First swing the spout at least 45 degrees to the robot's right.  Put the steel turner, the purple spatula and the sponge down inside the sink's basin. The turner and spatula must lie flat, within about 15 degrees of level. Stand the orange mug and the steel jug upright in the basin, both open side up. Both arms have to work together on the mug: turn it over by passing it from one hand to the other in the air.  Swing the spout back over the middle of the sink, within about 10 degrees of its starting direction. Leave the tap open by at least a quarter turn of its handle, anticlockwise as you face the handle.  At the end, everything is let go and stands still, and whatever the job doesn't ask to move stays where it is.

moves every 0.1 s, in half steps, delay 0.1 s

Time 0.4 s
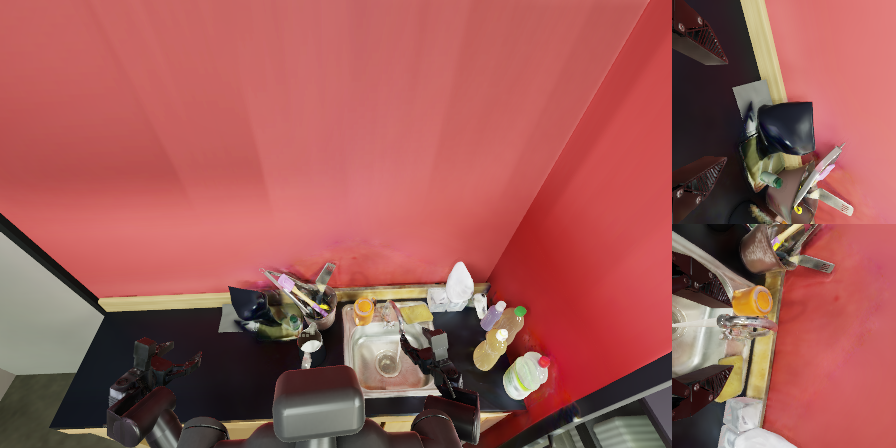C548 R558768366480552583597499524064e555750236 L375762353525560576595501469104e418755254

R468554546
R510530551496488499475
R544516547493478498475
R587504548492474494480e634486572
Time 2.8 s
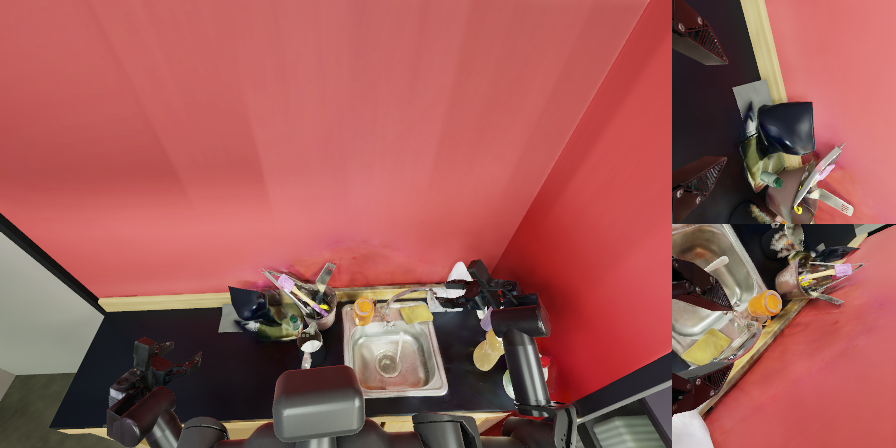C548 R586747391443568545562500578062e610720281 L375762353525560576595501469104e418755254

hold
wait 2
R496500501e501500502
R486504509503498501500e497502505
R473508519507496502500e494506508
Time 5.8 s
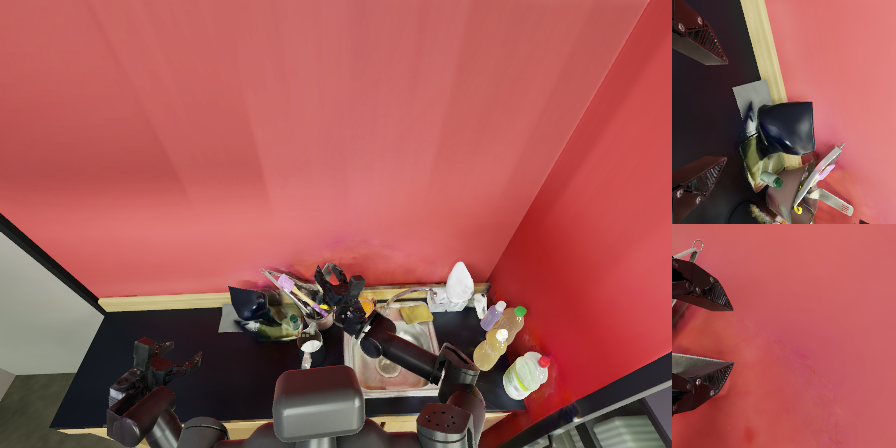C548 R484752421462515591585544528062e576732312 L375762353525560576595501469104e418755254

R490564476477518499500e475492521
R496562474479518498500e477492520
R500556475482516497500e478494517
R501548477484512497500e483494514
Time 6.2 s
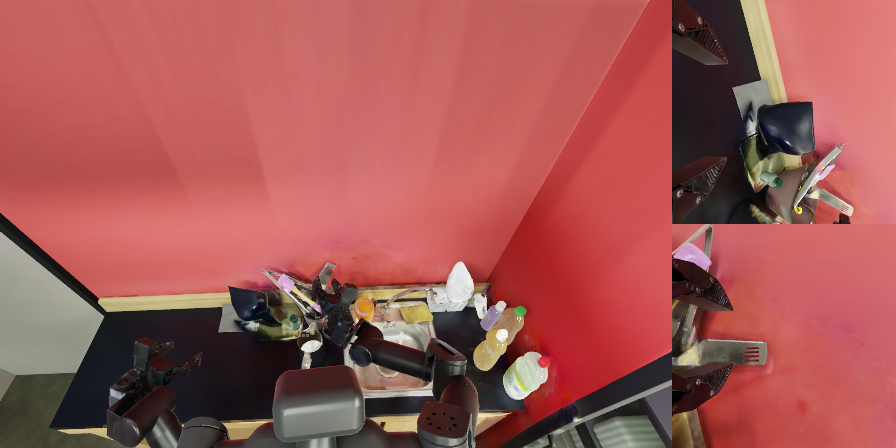C548 R484766416476530592588546508062e572731316 L375762353525560576595501469104e418755254

R505538482489510497500e487494511
R504524486493508498500e488496510
R501514491495504497500e492498507
R497504497e495498504
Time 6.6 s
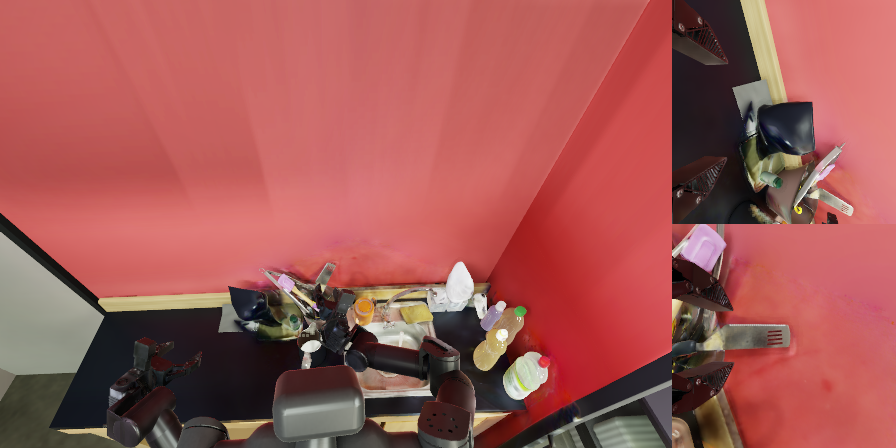C548 R486772413482537591589545500062e570730317 L375762353525560576595501469104e418755254

hold
hold
hold
hold
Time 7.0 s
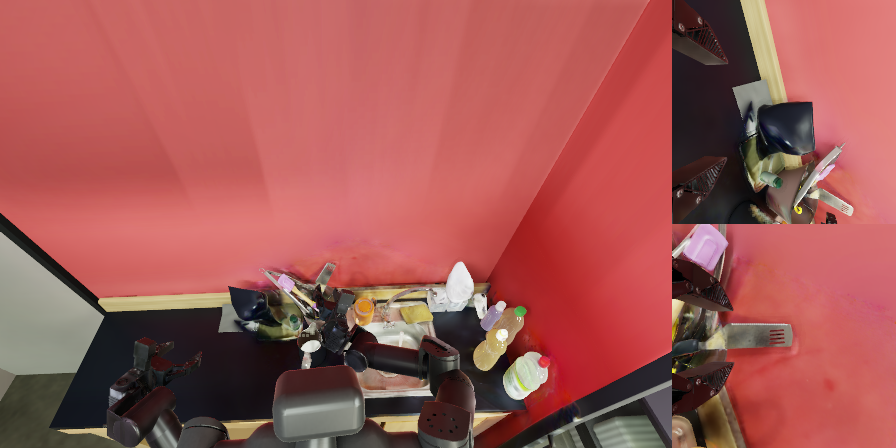C548 R485772413482537591590545500062e570730318 L375762353525560576595501469104e418755254

hold
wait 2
R493510532
R487522563500502500500
R488524573
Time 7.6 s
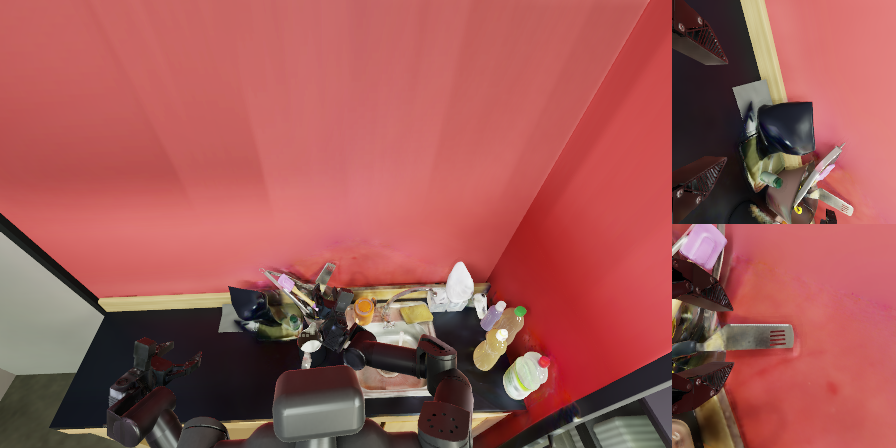C548 R484774419482537591589545500062e566730319 L375762353525560576595501469104e418755254

R488522569
R492518553
R494510540
R497506518500500500460
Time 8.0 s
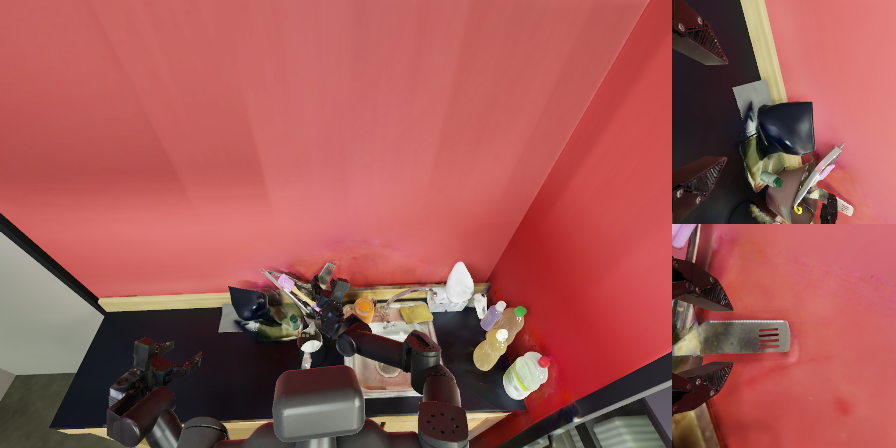C548 R482778430482537591589545499062e558730321 L375762353525560576595501469104e418755254

R500500506500500500460
R501500502500500500460
R501500502500500500460
R500500500500500500460
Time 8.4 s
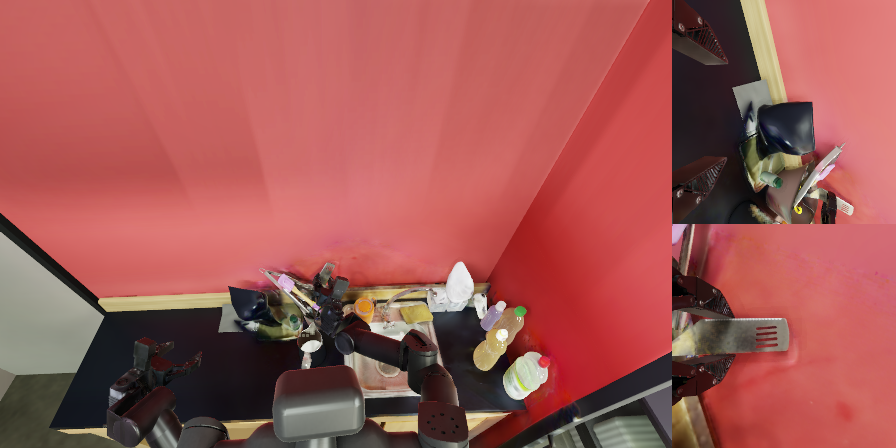C548 R482778430482537591589545499043e556730321 L375762353525560576595501469104e418755254

R500500500500500500460
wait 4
R507478502506502500490
R514456504513504502490
R518442505514504504490
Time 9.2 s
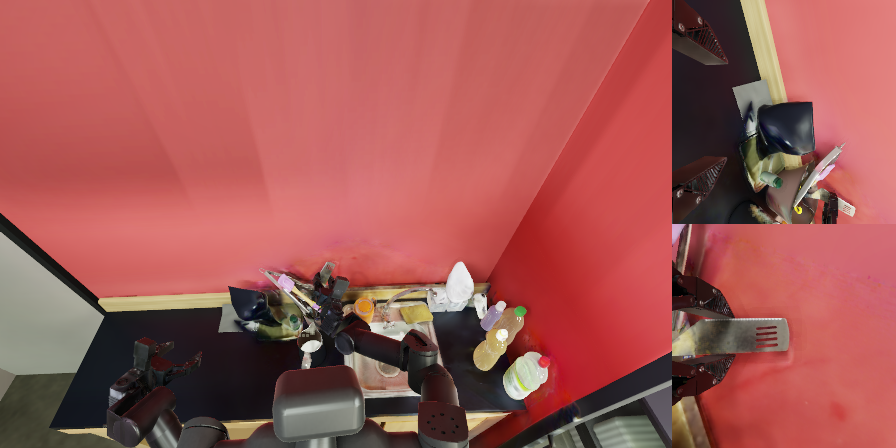C548 R483774431483533593589545500043e557730321 L375762353525560576595501469104e418755254

R518440503513504502490
R518432503515504501490
R515432500513502500490
R511434496510502499490
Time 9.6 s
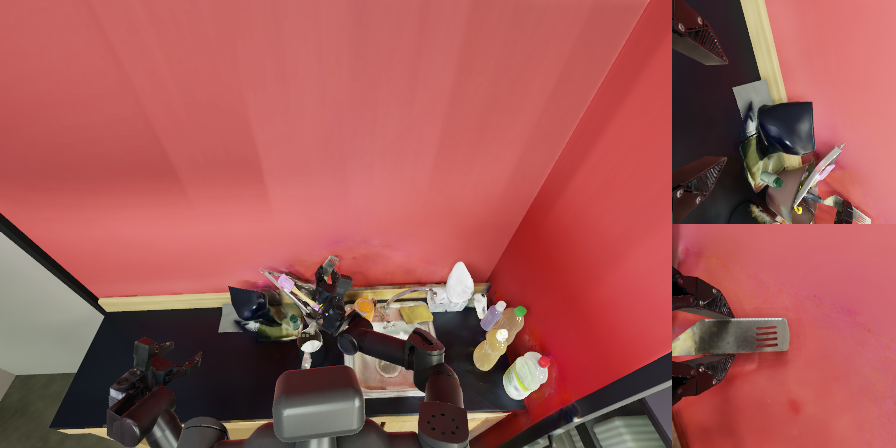C548 R486762431486525596589546501043e561728322 L375762353525560576595501469104e418755254

R508428493510500499490
R502414480506500500490
R504400472
R497404472
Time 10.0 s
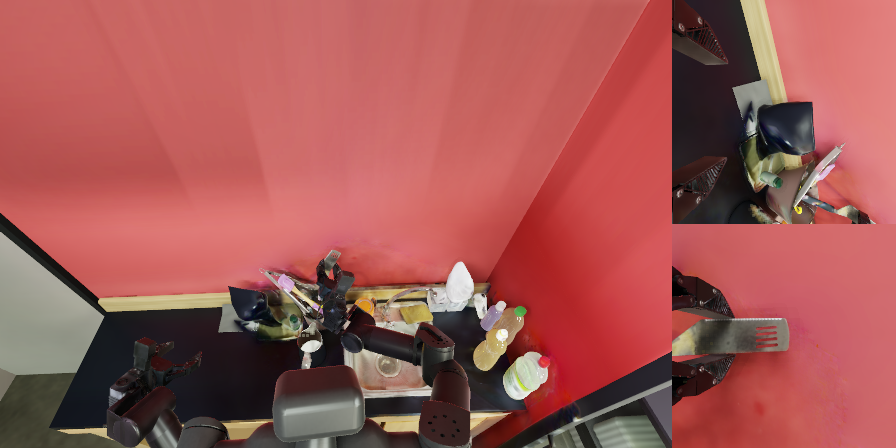C548 R487747427487522597589545502043e567723324 L375762353525560576595501469104e418755254

R500416479
R498456488
R499480498
hold
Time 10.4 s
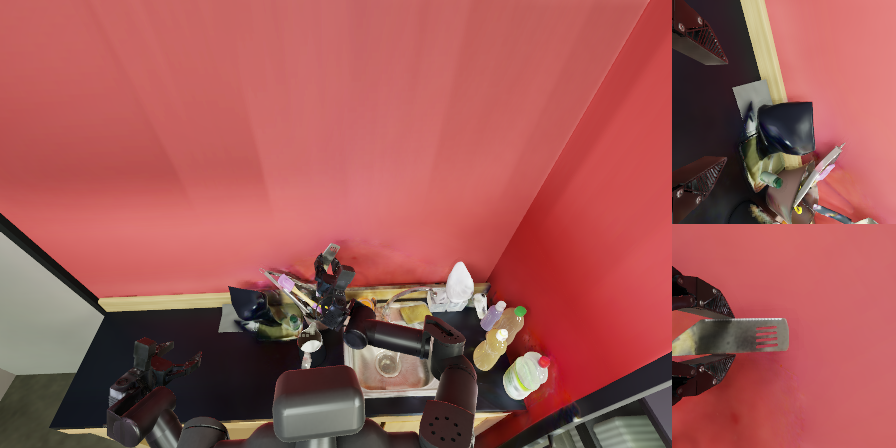C548 R487737424487520597589545503043e573718325 L375762353525560576595501469104e418755254

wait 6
R509506476490486488490
R519512454480472477490
R535508438474464471490
R538506429470460465490
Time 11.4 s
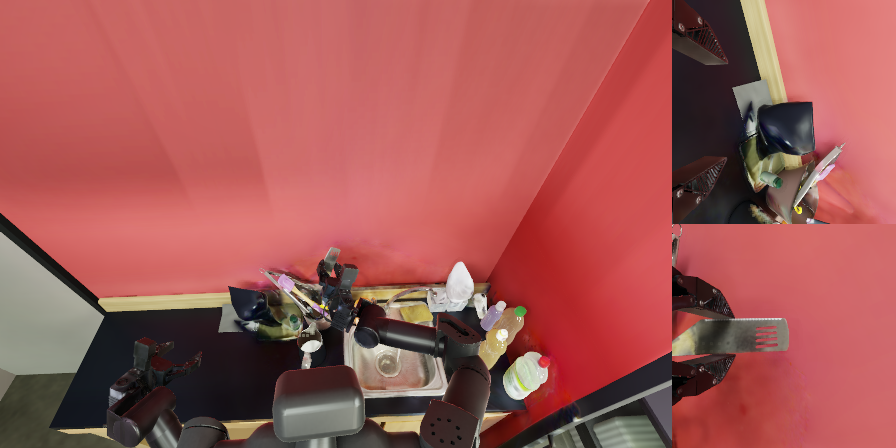C548 R490741416474537589593534513043e584710323 L375762353525560576595501469104e418755254

R546510427469458464490
R549514430470456465490
R559534435469458464490
R568548438469458464490
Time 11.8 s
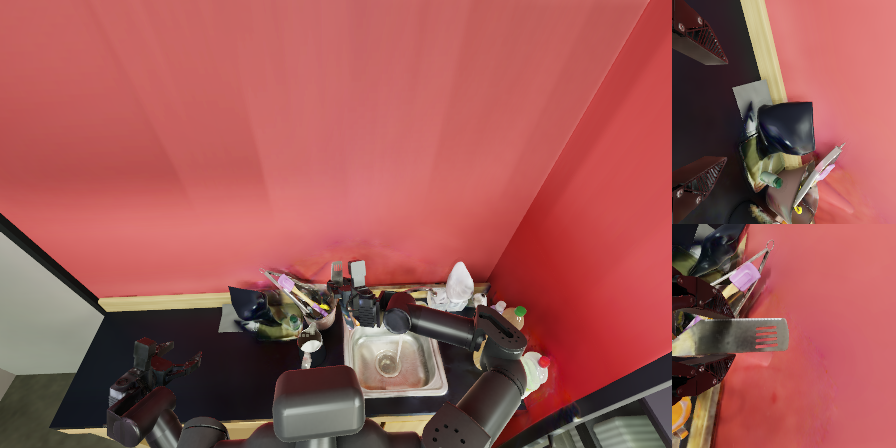C548 R499748399462565566591516538043e598695319 L375762353525560576595501469104e418755254

R577570444469460464490
R583582450470462465490
R583592450470464465490
R583596450470464465490
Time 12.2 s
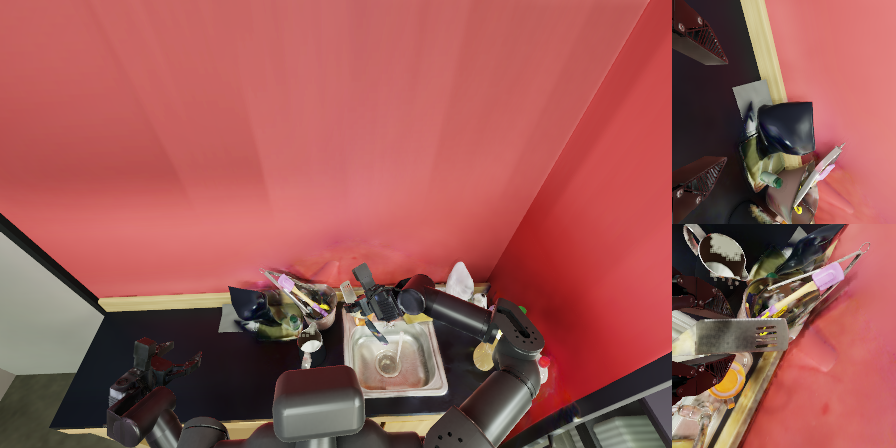C548 R514765386465586537579506561043e600687318 L375762353525560576595501469104e418755254

R577598446471464467490
R579598445471464467490
R573604447471464469490
R568610449471466469490
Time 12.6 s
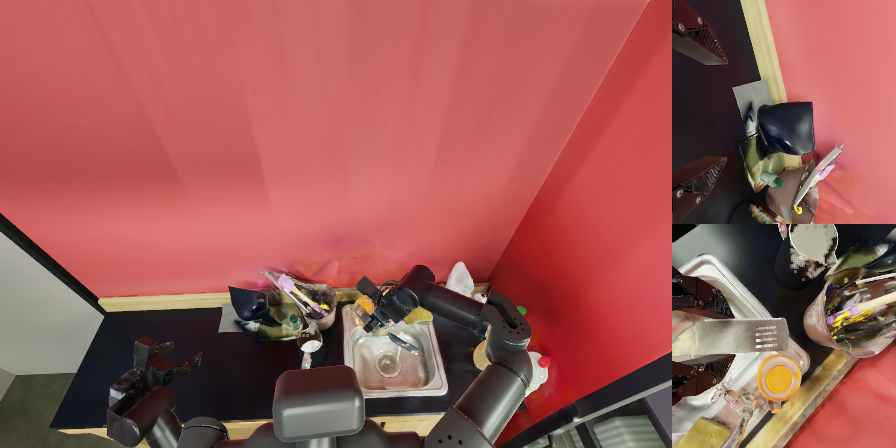C548 R530785376480597510561504579043e595687323 L375762353525560576595501469104e418755254

R552612458478474476490
R536610468482482483490
R520608477488488489490
R512606484491492492490
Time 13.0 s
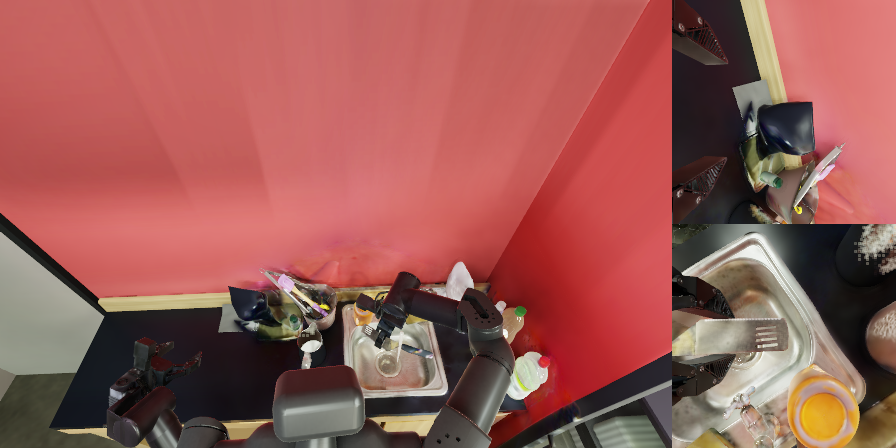C548 R538806370493600496549507587043e587693328 L375762353525560576595501469104e418755254

R503606489494496496490
R500606494
R496606493
R496606493
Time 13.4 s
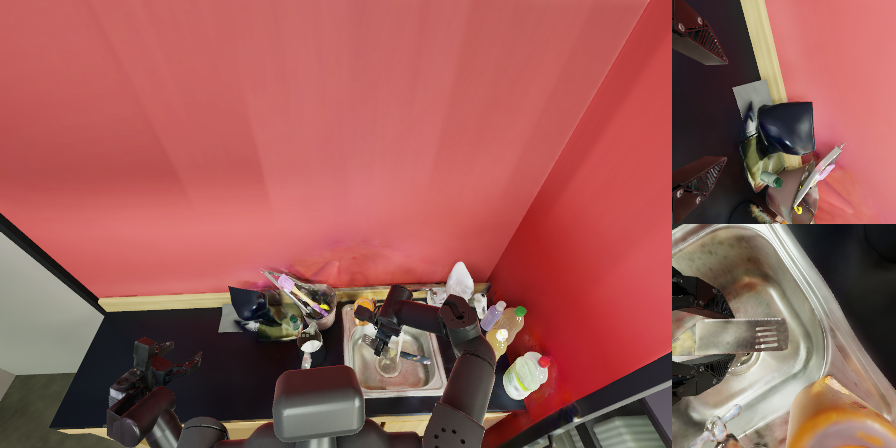C548 R538825370494600495548507588043e578703330 L375762353525560576595501469104e418755254

R494606494
R494606494
R496588493
R498568492
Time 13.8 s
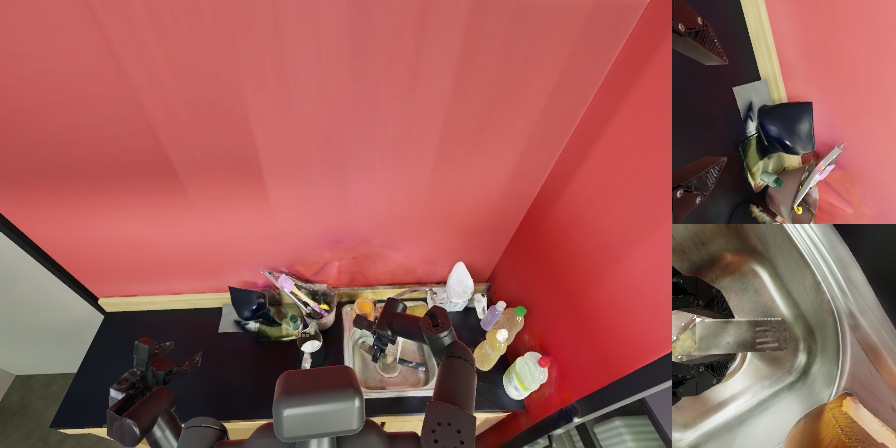C548 R537844371494600494548508588043e568715329 L375762353525560576595501469104e418755254

R501548496
R500540494
R500524494
R498512494
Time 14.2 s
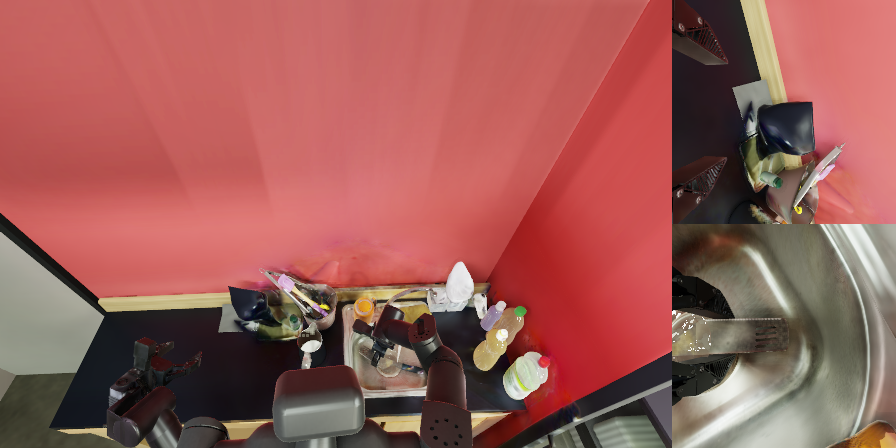C548 R537852370495600494548508587043e562720327 L375762353525560576595501469104e418755254

R499504496
R499504498
R499504498
R499502496
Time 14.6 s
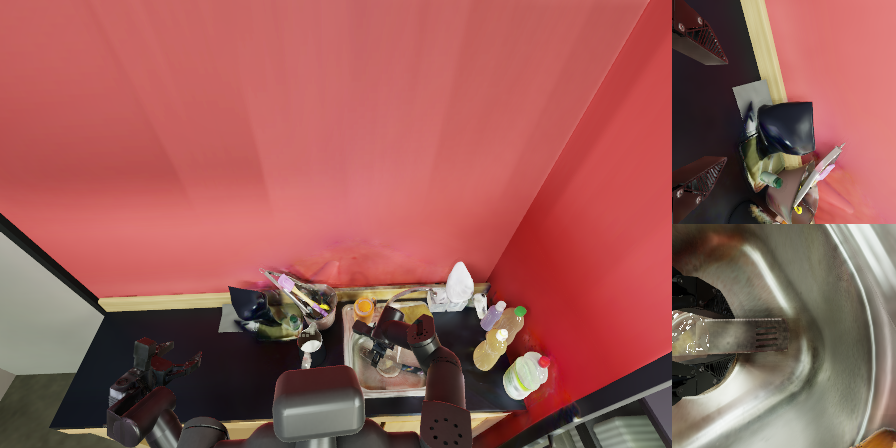C548 R537852370495600494548508587043e562721327 L375762353525560576595501469104e418755254

R499502496
hold
hold
hold
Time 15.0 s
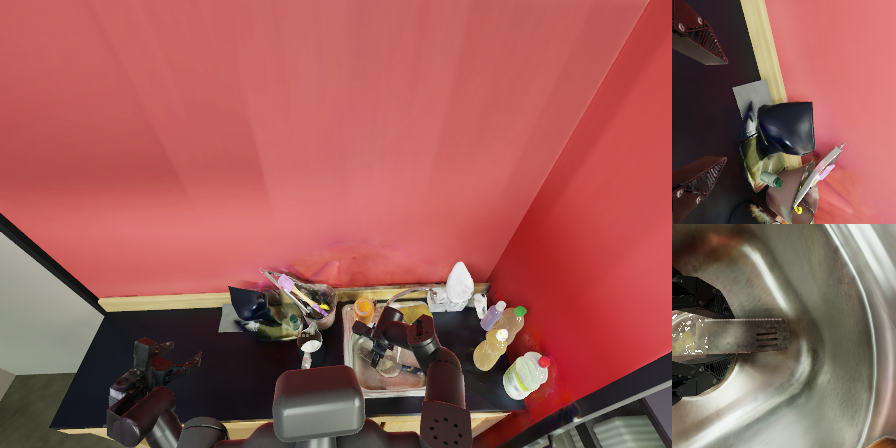C548 R537852370495600494548508588043e562721327 L375762353525560576595501469104e418755254

hold
R500500500500500500514
R500500500500500500513
R500500500500500500512
R500500500500500500505
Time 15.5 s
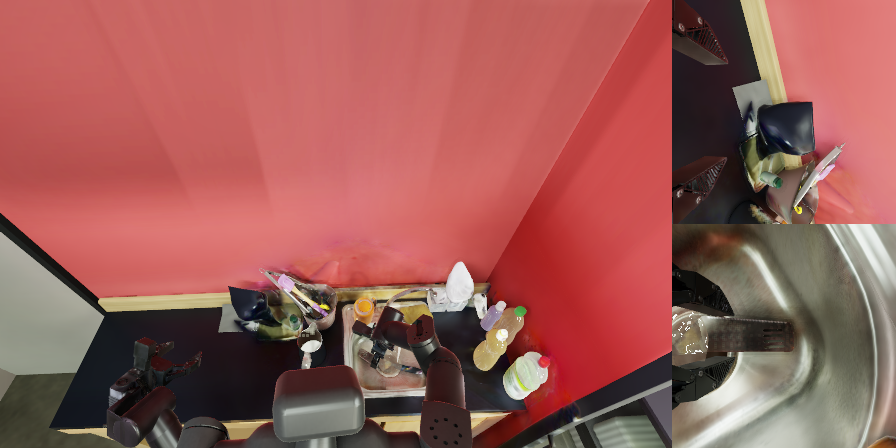C548 R537852370495600494548508588054e562721327 L375762353525560576595501469104e418755254

hold
hold
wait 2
R500468500501500502500
R499434498501500504500
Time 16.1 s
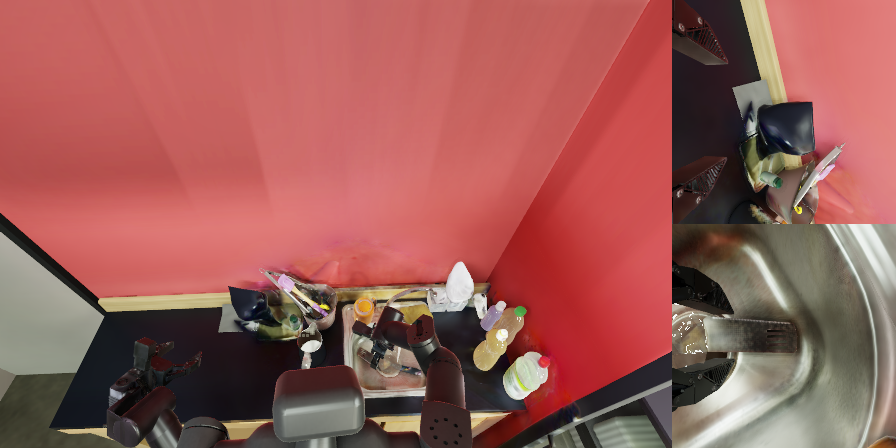C548 R537851369495600493548509588054e565718327 L375762353525560576595501469104e418755254

R498392507505498509500
R492370509508498512500
R477362514509498516479
R460364519511496520479
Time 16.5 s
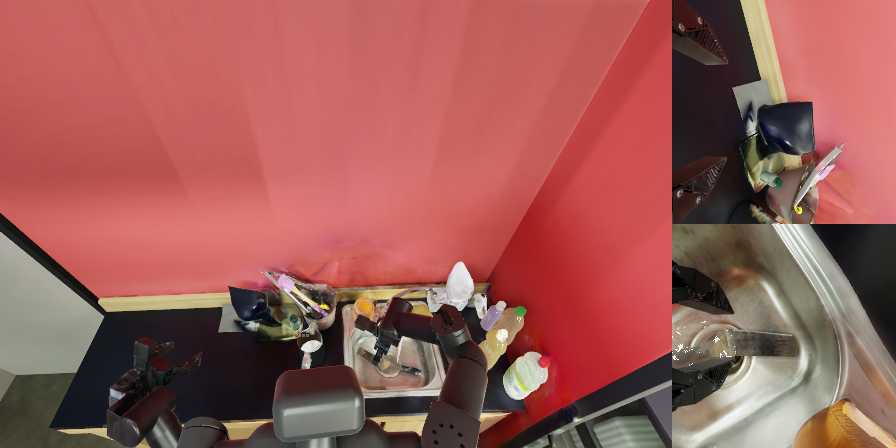C548 R536829368487599496546509588051e580705328 L375762353525560576595501469104e418755254

R441370525512494524484
R433376528515496527494
R425382528515496529500
R424384531514496529500
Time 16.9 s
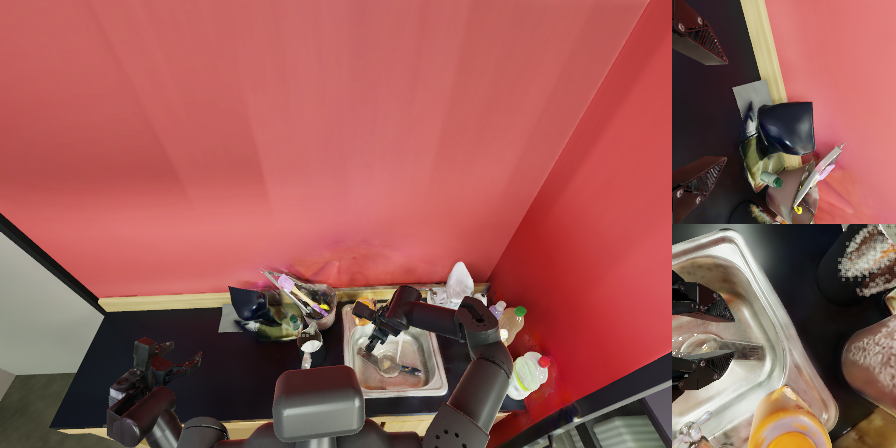C548 R523805372470595503542510590035e590694325 L375762353525560576595501469104e418755254

R417388537514494529500
R415394544515494529500
R408410555515496527500
R403424565513496527500
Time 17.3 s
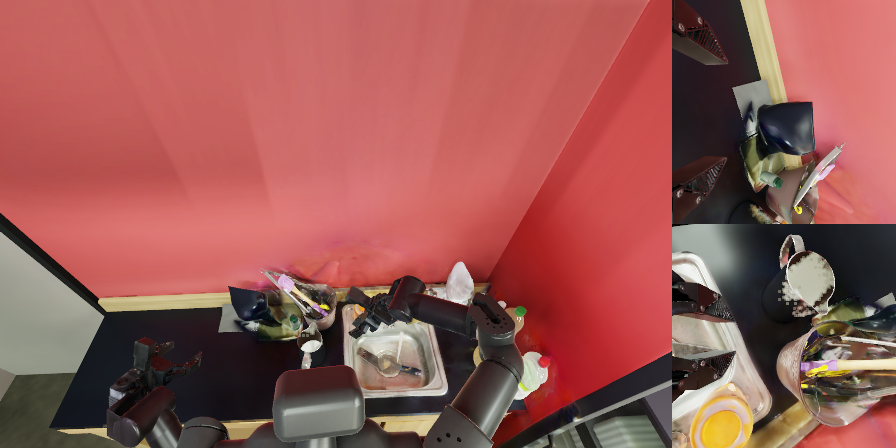C548 R506785380452587510537510592035e591690325 L375762353525560576595501469104e418755254

R399446578512496525500
R400468587511496522500
R402486586508496518500
R402492588508496518500
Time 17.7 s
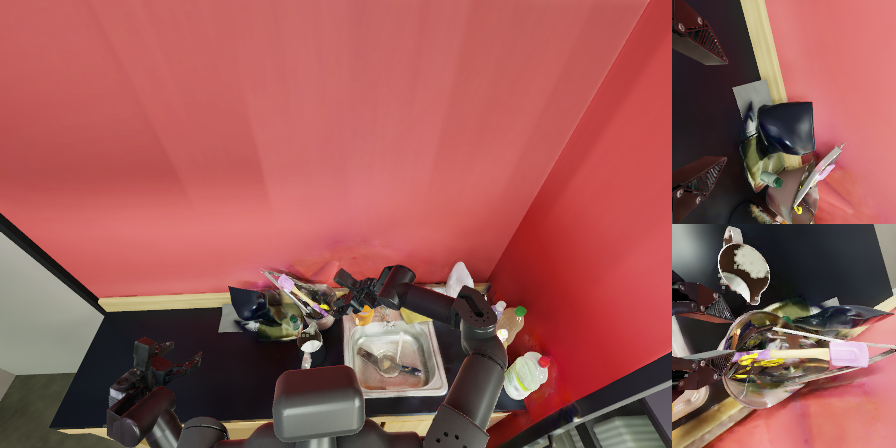C548 R486777396438577514533509594035e581693331 L375762353525560576595501469104e418755254

R423496573507498515500
R442498554506500511500
R469500529
R488500508
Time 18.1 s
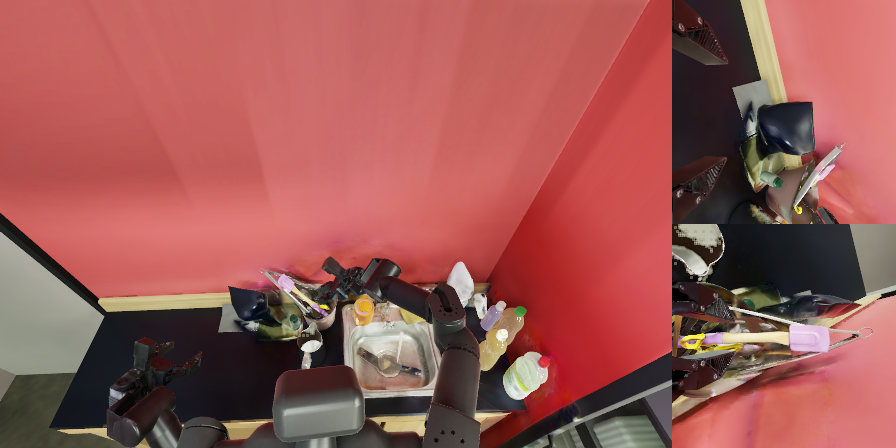C548 R475777407432571517531508595035e569697335 L375762353525560576595501469104e418755254

hold
R498496501
R498496501
R498496501
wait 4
R479518507
R460536513
R449550506
